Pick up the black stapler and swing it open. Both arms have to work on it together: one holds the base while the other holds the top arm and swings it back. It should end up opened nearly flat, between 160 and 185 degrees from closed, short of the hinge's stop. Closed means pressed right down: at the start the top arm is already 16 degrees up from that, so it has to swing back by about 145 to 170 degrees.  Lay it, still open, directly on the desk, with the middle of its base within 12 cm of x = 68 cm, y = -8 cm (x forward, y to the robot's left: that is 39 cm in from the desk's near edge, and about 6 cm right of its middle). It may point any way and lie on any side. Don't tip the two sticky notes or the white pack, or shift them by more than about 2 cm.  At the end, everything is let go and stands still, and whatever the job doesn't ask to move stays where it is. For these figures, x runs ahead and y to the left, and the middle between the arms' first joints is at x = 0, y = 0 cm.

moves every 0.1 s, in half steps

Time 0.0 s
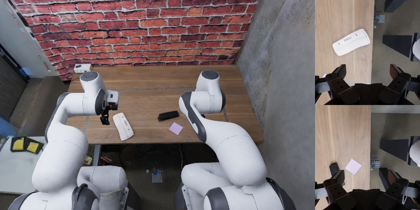C558 R549725371502600498503498400085e554638254 L427723369500600500504500400085e430638251

R482516519500498500477
R464532535500496500477
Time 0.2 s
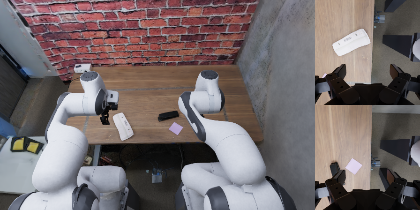C558 R547726373502600498504498400076e554637257 L427723369500600500504500400085e430638251

R456540544500496500481
R459538544500496500489
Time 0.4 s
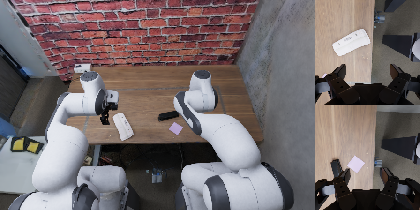C558 R543731377502600498506498400062e554634264 L427723369500600500504500400085e430638251

R460532542501494501500
R460534539
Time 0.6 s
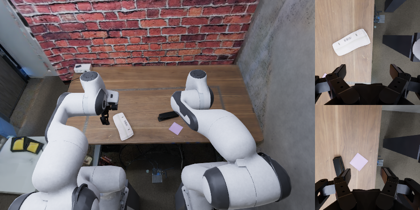C558 R539735381502600499508498400061e553632270 L427723369500600500504500400085e430638251

R462538541500496500500
R460538542500494500500
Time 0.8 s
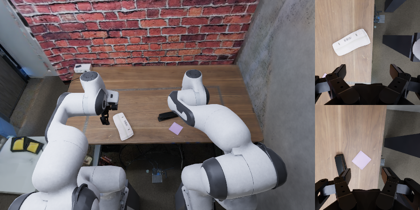C558 R535738385502600499510498401061e552631276 L427723369500600500504500400085e430638251

R459538541
R460540539499496501500
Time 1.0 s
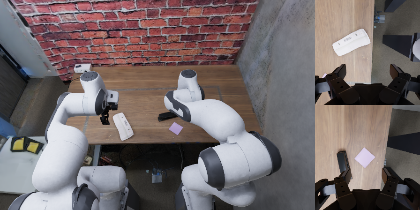C558 R530743389502600498512498401061e551630284 L427723369500600500504500400085e430638251

R463540539501494501500
R462540538501494501500
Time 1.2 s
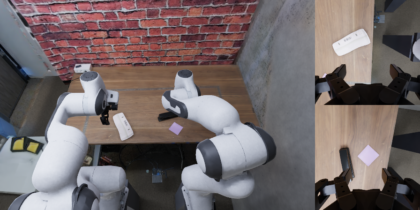C558 R526747393501600499515499401061e550630290 L427723369500600500504500400085e430638251

R464544538500494500500
R464544538500494500500
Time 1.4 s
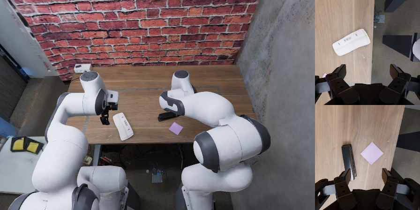C558 R524750395501600499516499401061e549630295 L427723369500600500504500400085e430638251

R466542539500494500500
R466546536500494500500
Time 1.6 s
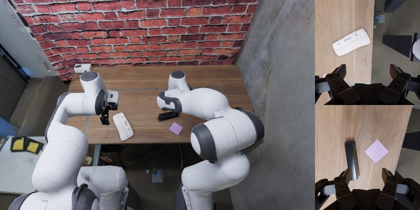C558 R519756400501600499519499402061e548631304 L427723369500600500504500400085e430638251

R467544535500492500500
R470544532501494501500
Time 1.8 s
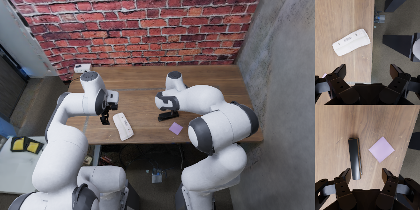C558 R515761404500600499522499402061e546633310 L427723369500600500504500400085e430638251

R482526522
R488520516501496499500
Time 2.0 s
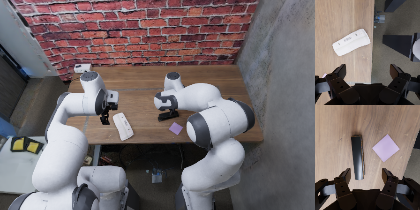C558 R514763406500600499523499403061e546634314 L427723369500600500504500400085e430638251

R488522513
R483528515500496500500
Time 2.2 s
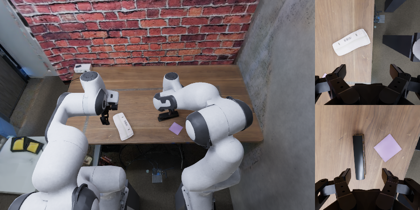C558 R512766407501600499525499403061e545635316 L427723369500600500504500400085e430638251

R489524514
R493514513
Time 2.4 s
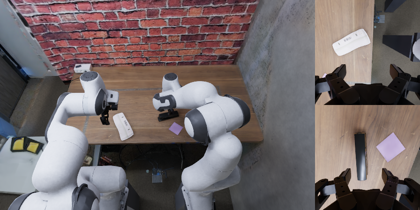C558 R511768408500600499526499403061e545636319 L427723369500600500504500400085e430638251

R495512509500498500500
R492514509
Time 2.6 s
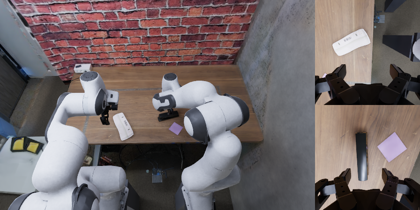C558 R511769409500600499526499403061e544636320 L427723369500600500504500400085e430638251

R492514509500496500500
R492512509
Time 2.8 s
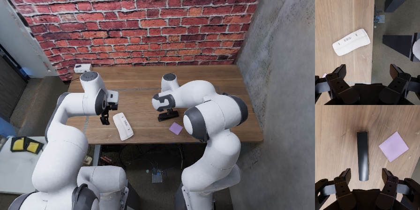C558 R510770409500600499527499404061e544637322 L427723369500600500504500400085e430638251

R496510507
R499506504
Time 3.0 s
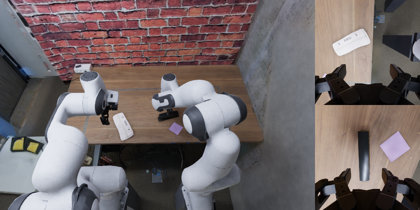C558 R509771410500600499528499404061e544637323 L427723369500600500504500400085e430638251

hold
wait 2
R507528507
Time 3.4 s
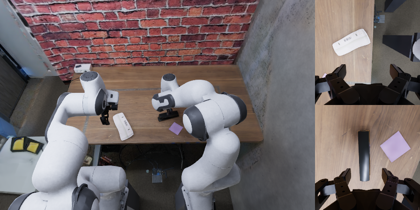C558 R510772410500600499528499404061e544638324 L427723369500600500504500400085e430638251

R515554514500498500500
R513568512
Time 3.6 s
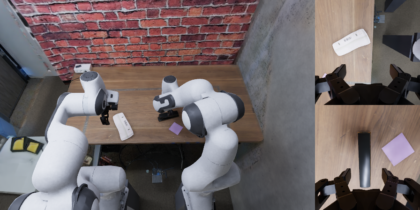C558 R511778411500600499528499404061e543640328 L427723369500600500504500400085e430638251

R506554508
R499536501
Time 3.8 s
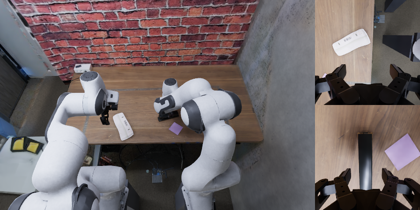C558 R512783411500600499529499404061e543642332 L427723369500600500504500400085e430638251

R499518501
R500520503
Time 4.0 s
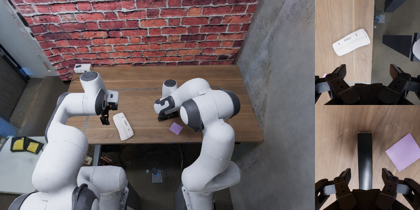C558 R512786412500600499529499404061e543643334 L427723369500600500504500400085e430638251

R500518503
R500522500
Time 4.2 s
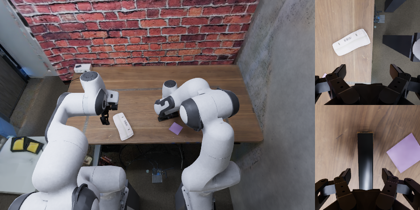C558 R512788412500600499529499404061e542644335 L427723369500600500504500400085e430638251

R500518500
R500514503
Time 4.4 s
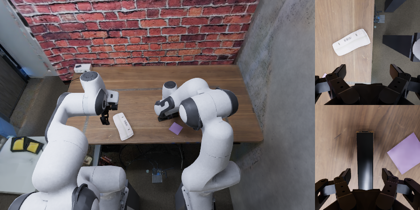C558 R512789412500600499529499404061e542645336 L427723369500600500504500400085e430638251

R500514503
R499516501
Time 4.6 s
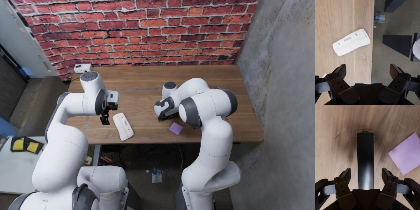C558 R512791412500600499529499404061e542646337 L427723369500600500504500400085e430638251

R500514500
R500508500
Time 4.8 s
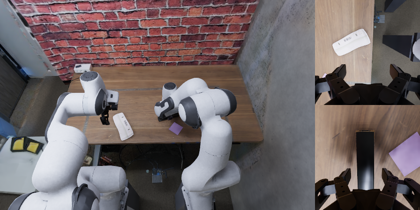C558 R512792412500600499529499404061e542646338 L427723369500600500504500400085e430638251

hold
hold
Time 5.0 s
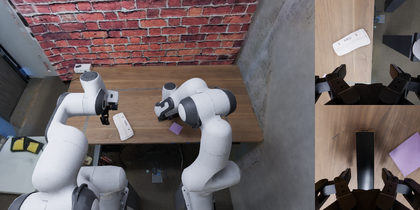C558 R512792412500600499529499404061e542647338 L427723369500600500504500400085e430638251

hold
R501500501500498500460 L500500500500500500482
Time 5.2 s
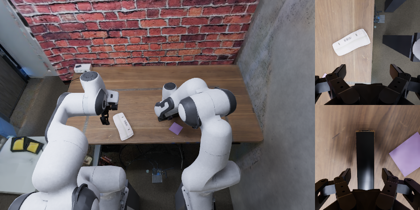C558 R512792412500600499529499404061e542647338 L427723369500600500504500400085e430638251

R500500500500498500460 L500500500500500500482
R500500500500500500460 L500500500500500500485
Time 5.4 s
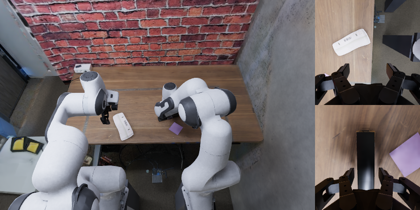C558 R512792412500600499529499404044e542647338 L427723369500600500504500400070e430638251

R500500500500500500460 L500500500500500500495
R500500500500500500460
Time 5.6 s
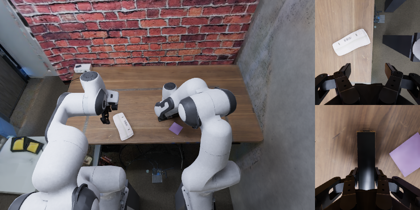C558 R512792412500600499529499404031e542647338 L427723369500600500504500400067e430638251

R500500500500500500469
R500500500500500500470
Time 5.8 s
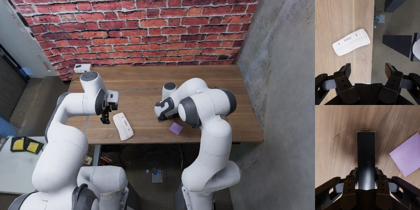C558 R512792412500600499529499404030e542647338 L427723369500600500504500400067e430637251

R500500500500500500470
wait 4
R500478500 L513488524
R500458500 L528478549
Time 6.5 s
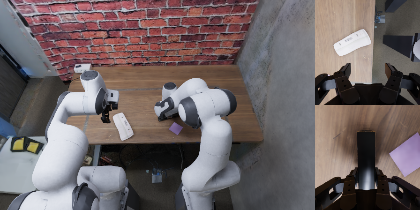C558 R512791412500600500529500404030e542646337 L428721371500600501504501400067e430637253

R501456499 L528478549
R496454496498502511490 L525484546
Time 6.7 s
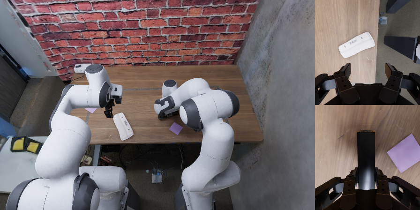C558 R511786412499600499529500404030e543643333 L431719377500600500504500400067e430634259

R494456497494506521490 L524480547
R497456500495506520490 L525480546
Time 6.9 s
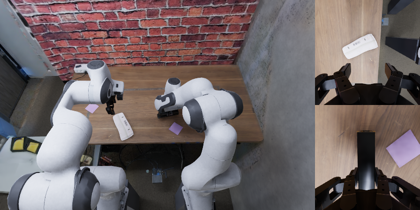C558 R511781412492600498526500403030e545642332 L434717382500600501504501400067e430633263

R489450500493506519490 L530484547
R472448501494508524490 L528482549
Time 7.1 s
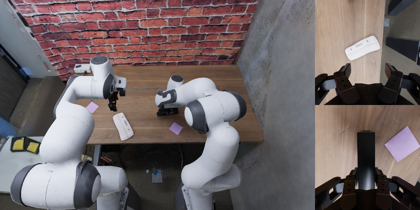C558 R509777412485599496523500403030e547640329 L436715386500600501504501400067e430632268

R479452502495506520490 L525482543
R480450506495506520490 L525486546
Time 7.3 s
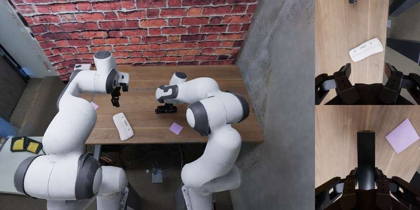C558 R508772413477597495521500402030e548639327 L439714391500600500504500400067e430631273

R463450504494508524490 L528486551
R466454507498506523490 L527486547
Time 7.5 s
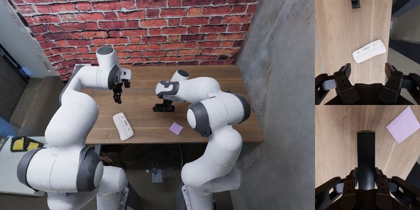C558 R504767414469595494518500402030e548638326 L442712396500600501504501400067e430630278

R469454507498506520490 L528492546
R456456506495508523490 L524492547
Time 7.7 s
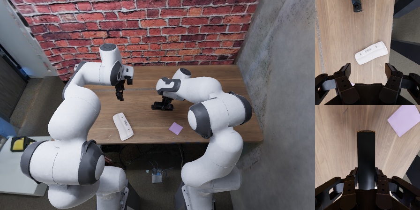C558 R500763414462592494515500401030e548638324 L445711401501600501504501400067e431630283

R455456510496506521490 L527490547
R458456513498504520490 L525498546
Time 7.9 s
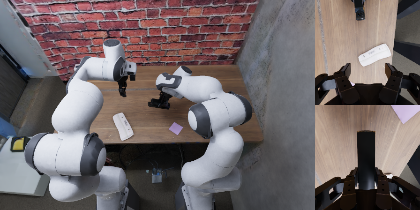C558 R496758416455589494513500401030e548638324 L448711406501600500504500400067e431630288

R451460511496506521490 L525502546499502501500
R445458514498506523490 L526502549
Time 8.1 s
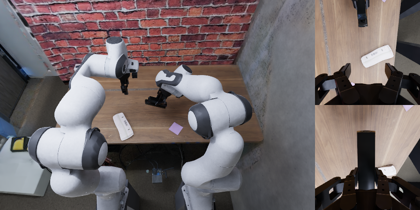C558 R490754417448585494511500401030e548638324 L450711411500600500503500400067e431630293

R447462516499506521490 L527514547
R445466514498506520490 L523520546
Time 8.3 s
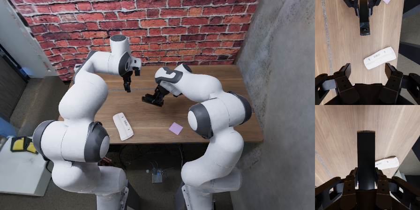C558 R485751419442581495508500400030e548638325 L453713415500600500503500400067e432631299

R444468516498506520490 L523524543
R440468517499506518490 L518536533
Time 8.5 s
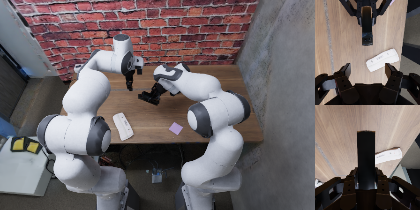C558 R479747420436577496506499400030e548638326 L455716419500600500503500400067e432632304

R440468517499506518490 L511548521
R441470516501506517490 L508550515
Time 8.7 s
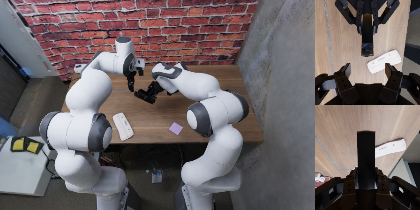C558 R472744422431573497504499400030e547639327 L456721421500600499503499400067e432633307

R468482511502504510490 L505550510
R494496503 L502542504
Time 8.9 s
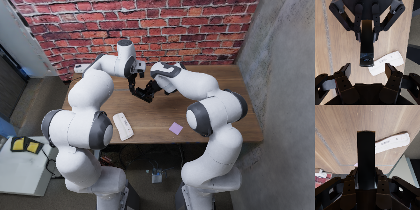C558 R470743423430571498503500400030e547639327 L457726422500600499503499400067e432633309

L500538500
L499530501
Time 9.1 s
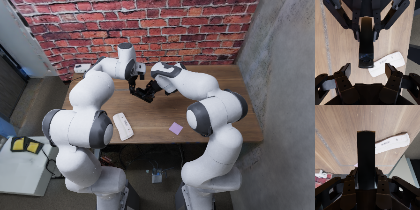C558 R470743423430571498503500400030e547639327 L457730422500600499503499400067e432633309

L500522503
L500518503
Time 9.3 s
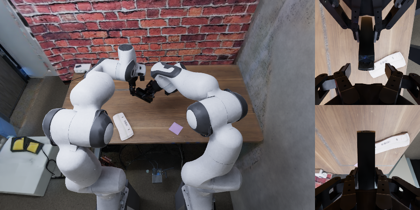C558 R470743423430571498503500400030e547639327 L457732422500600500503500400067e432634310

L499516501
L499516501
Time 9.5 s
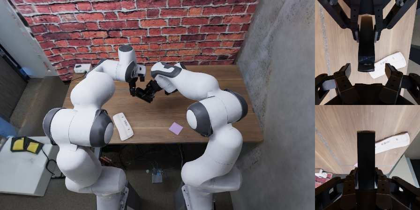C558 R470743423429571498503500400030e547639327 L456733422500600500503500400067e432634311

L499516501
L500516503
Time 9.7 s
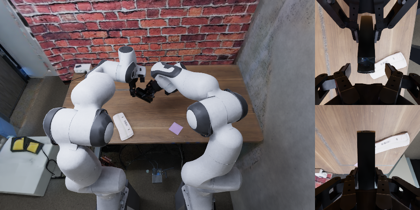C558 R470743423429571498503500400030e547639327 L456735422500600500503500400067e432634311

L500516503
L500508503
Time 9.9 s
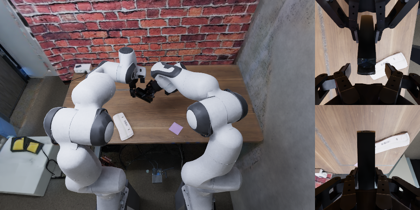C558 R470743423429571498503500400030e547639327 L456736422500600500503500400067e433634312

hold
hold
